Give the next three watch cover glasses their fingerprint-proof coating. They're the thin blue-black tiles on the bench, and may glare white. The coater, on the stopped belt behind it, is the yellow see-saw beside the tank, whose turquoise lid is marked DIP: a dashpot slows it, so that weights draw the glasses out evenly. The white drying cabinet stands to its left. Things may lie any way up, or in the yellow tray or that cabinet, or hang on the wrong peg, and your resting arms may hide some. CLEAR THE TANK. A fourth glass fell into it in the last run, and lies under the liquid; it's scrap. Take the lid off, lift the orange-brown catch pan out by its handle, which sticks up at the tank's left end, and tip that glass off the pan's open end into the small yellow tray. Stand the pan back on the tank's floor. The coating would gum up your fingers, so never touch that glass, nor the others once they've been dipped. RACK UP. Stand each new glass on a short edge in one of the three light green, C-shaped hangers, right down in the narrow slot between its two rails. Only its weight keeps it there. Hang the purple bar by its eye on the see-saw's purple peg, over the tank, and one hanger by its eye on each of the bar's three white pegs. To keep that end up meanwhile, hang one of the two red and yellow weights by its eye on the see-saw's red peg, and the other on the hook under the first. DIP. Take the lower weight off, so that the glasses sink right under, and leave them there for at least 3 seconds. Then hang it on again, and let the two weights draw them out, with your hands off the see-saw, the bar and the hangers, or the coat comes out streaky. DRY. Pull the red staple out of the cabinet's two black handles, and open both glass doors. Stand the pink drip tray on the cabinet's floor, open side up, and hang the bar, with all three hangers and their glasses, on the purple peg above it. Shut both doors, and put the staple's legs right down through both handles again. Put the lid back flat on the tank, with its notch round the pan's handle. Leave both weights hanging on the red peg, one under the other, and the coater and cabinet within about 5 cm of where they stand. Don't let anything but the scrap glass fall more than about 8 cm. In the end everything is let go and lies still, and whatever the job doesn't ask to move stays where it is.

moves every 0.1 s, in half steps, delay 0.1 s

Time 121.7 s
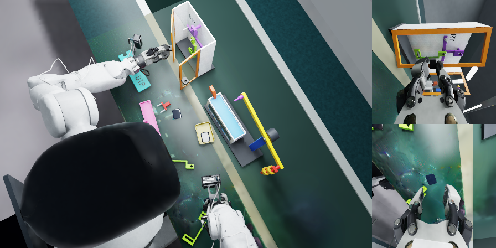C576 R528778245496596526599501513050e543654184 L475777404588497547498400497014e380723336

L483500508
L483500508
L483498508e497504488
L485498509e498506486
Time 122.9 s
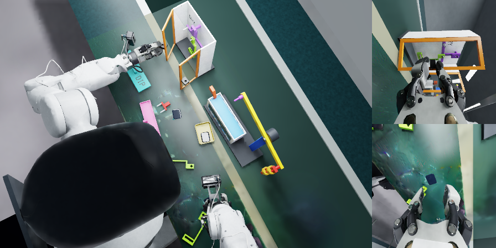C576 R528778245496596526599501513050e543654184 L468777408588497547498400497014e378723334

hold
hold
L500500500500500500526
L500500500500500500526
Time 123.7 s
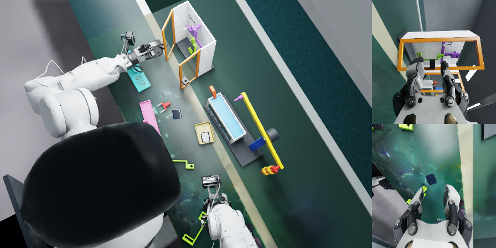C576 R528778245496596526599501513050e543654184 L468777408588496547498400496039e378723333

hold
L476502485
L451502469
L477506450499494502500
L515504439499490502500e484514440
L533498442499492497500e495522443
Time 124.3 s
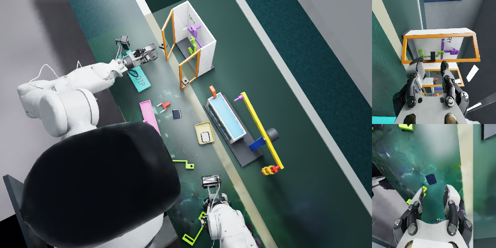C576 R528778245496596526599501513050e543654184 L463777401587497550499400495039e374722329

L541496464499490497500
L558500474498490499500
L571498471499492497500
L570496497
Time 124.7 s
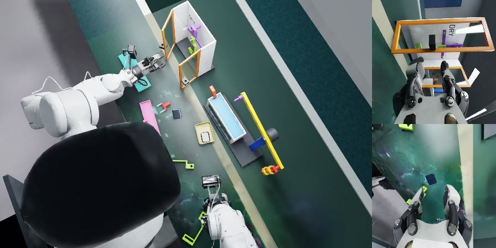C576 R528778245496596526599501513050e543654184 L473777393583497556499400495039e376727321

L566498524
L557496535
L512498536
L473500540
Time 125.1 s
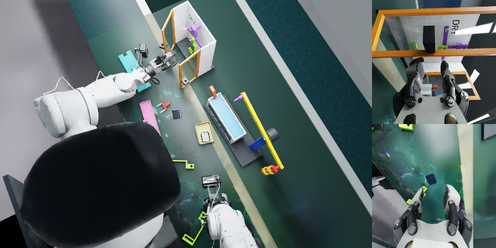C576 R528778245496596526599501513050e543654184 L484776397582496556497400496039e383732323

L451504546e490490507
L444502545e489490506
L449502545
L455502541
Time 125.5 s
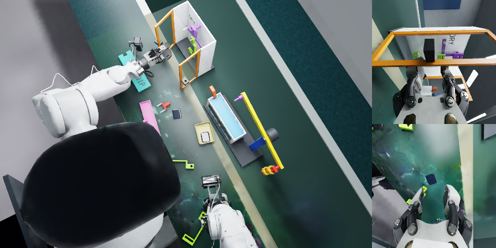C576 R528778245496596526599501513050e543654184 L476776405582495556497400496039e382730326

L459502541
L460502543
L477502527
L493500510
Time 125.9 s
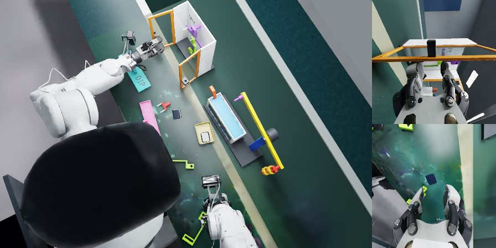C576 R528778245496596526599501513050e543654184 L469777413582496557498400496039e381728328

L487498476
L471498452
L461502436503500503507
L461500436506500507507
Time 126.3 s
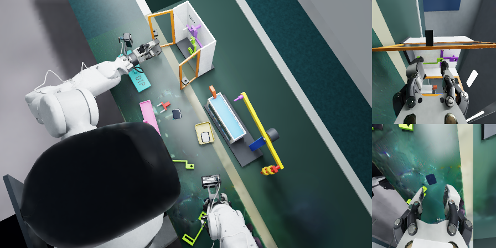C576 R528778245496596526599501513050e543654184 L465776407583495556498400495040e378727325

L467496443506500505500
L483486461517500512500e480492458
L494480475527500519500e488498464
L501472487531500519500
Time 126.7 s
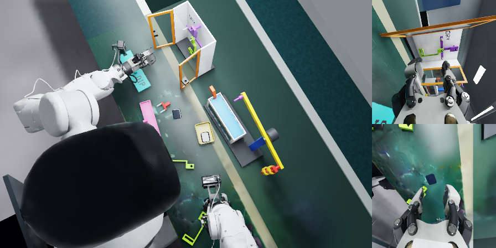C576 R528778245496596526599501513050e543654184 L460774398583496555506401484045e372724317

L503476488530500520500
L505474489530500520500
L504474491531500519500
L504474491531500519500
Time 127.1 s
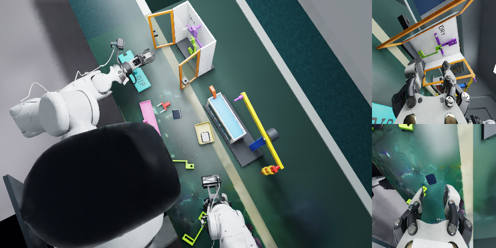C576 R528778245496596526599501513050e543654184 L461769396584496554520410462045e370723313

L504476491530500520500
L507474490530502520500
L507474490530502520500
L505474489531500519500
